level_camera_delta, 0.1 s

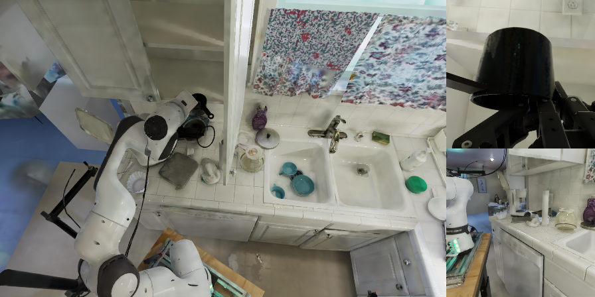R -137 740 681, 16 56 82, -99 9 13, 9. Camera 1517, 0 85 52, 100 0 0

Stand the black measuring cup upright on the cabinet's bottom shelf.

R524500545491502501491
